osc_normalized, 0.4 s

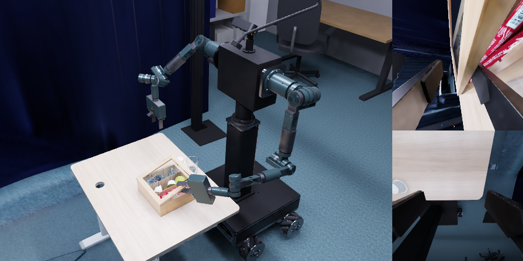R 424 -276 158, 0 0 -100, -1 -100 0, 79. L 573 228 122, 47 -84 -27, -27 16 -95, 39. Camera 1211 1300 1300, -46 -68 -56, -83 56 0

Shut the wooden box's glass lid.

[0.000, 0.000, 0.000, 0.000, 0.000, 0.000, -1.00, -0.036, 0.003, -0.104, 0.138, -0.215, -0.045, 0.03]
